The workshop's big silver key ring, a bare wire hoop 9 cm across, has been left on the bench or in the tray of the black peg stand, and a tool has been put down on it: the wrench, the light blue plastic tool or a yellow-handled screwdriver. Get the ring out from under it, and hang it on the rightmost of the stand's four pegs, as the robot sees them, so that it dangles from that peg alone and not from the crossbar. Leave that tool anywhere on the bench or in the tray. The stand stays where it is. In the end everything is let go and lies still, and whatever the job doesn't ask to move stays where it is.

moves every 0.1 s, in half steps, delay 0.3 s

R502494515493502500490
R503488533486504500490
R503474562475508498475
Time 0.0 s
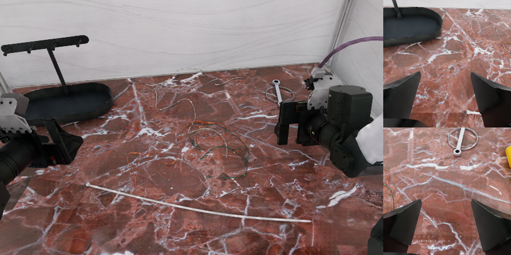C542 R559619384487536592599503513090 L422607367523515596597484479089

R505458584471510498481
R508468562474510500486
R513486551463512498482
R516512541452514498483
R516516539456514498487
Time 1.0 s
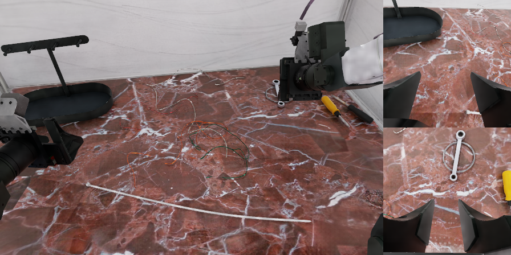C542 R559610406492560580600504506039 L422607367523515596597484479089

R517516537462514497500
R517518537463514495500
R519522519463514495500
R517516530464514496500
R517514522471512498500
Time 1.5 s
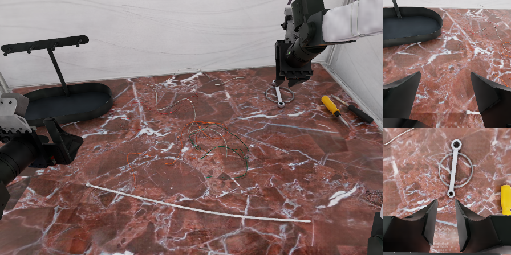C542 R560610420497575566600504500031 L422607367523515596597484479089

R518516509472512496500
R516512501474512495500
R514508504479510496500
R512508503481510497500
R513508501483508496500
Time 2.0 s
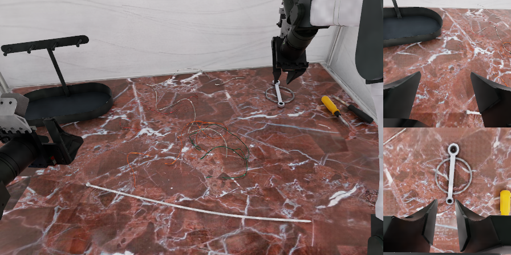C542 R561612427500584554600502496031 L422607367523515596597484479089

R514508504483508496500
R514506504483508496500
R516506501488508497500
R514506493488508497500
R514506483490508496500
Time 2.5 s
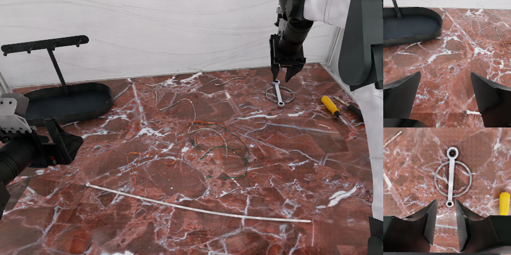C542 R561613431502588547600501494031 L422607367523515596597484479089

R513502491495508497500
R512502493497506498500
R510502495497506498500
R510500495497504498500
R508500498
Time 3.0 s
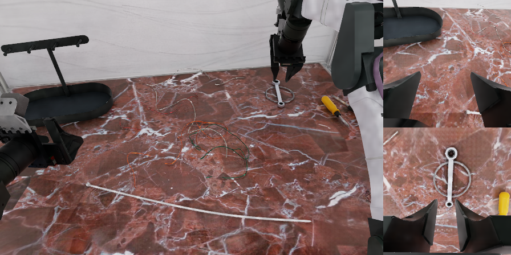C542 R561614431503590544600501493031 L422607367523515596597484479089

R506498502
R502500504
hold
hold
hold
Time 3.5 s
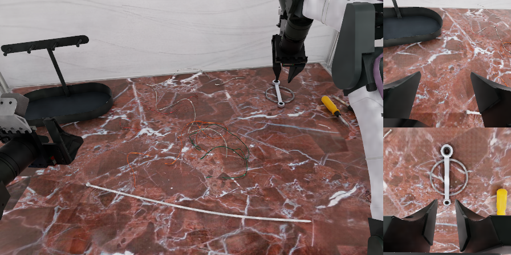C542 R563614430505591542600499491031 L422607367523515596597484479089

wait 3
R500520512
R501542520501502498500
R503542518
R503546521
R503536525
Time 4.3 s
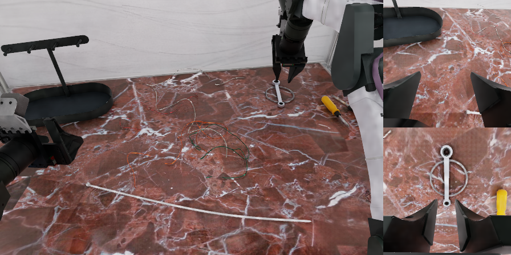C542 R563615431505591542600499490031 L422607367523515596597484479089

R504530531507502500500
R502524530507502500500
R504520527507502500500
R504514524507500500500
R504510524507500500500
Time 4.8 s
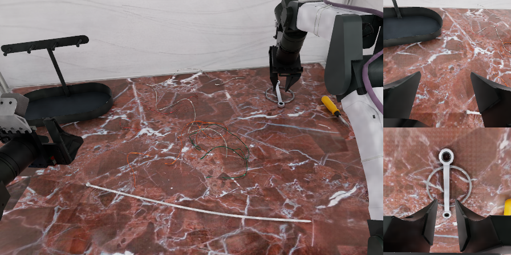C542 R563624433505592540600498490031 L422607367523515596597484479089

R504510524507500500500
R504512524507500500500
R503514521507500500500
R503510518
R504504517
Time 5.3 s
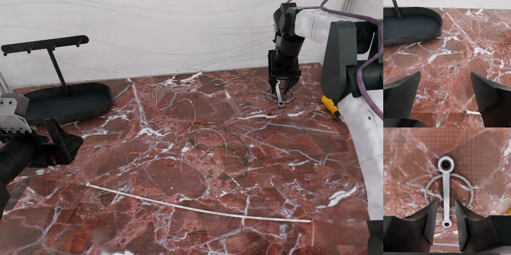C542 R564628435506591540599498490031 L422607367523515596597484479089

R503500514
R502500511
R502500511
R502500508
R503500507
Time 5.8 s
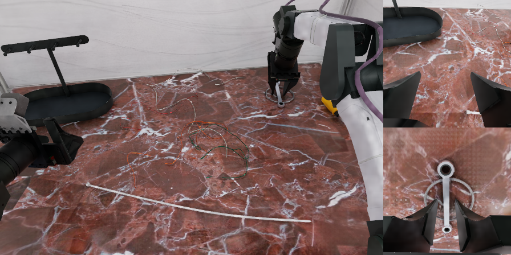C542 R564629436506591541599499490031 L422607367523515596597484479089

R502502504
hold
R499504497
R500504496
R499504494
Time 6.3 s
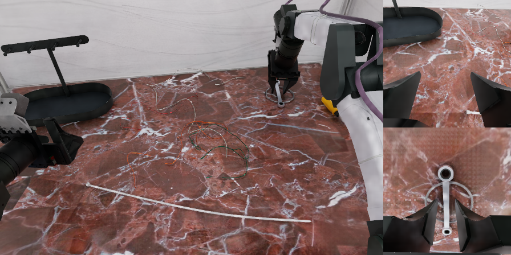C542 R564629438505590543599499489031 L422607367523515596597484479089

R500502496
hold
hold
hold
R499500497497500501489
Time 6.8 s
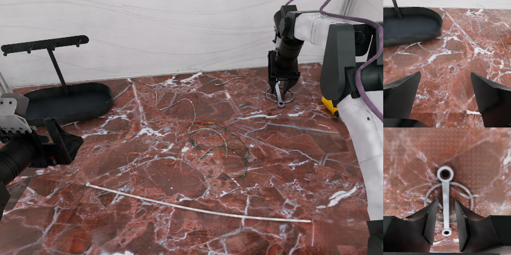C542 R564629438506590543599499489031 L422607367523515596597484479089

R499500497497500501489
R499500497497500501492
hold
hold
hold
R499498502500500500480
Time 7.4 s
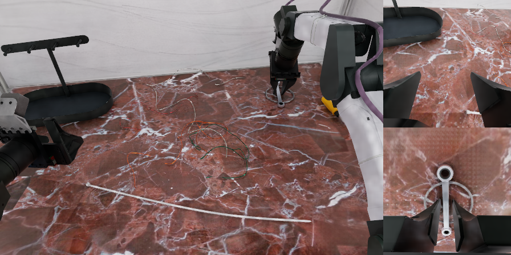C542 R564630437506590543599499489021 L422607367523515596597484479089

R499498502500500500479
R499498502502500501488
R499498502502500501491
R499498502502500501491
R499500502502500501491
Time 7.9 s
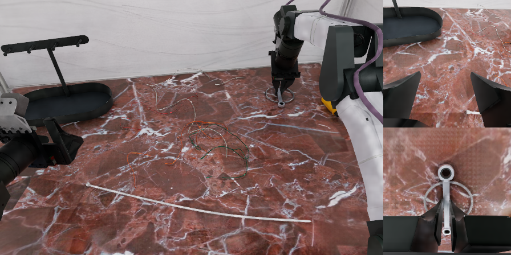C542 R564630437506591542599499489010 L422607367523515596597484479089

R499484502
R497468501
R499456502
R499442502
R498450503
R498468496
R499492490493500500491
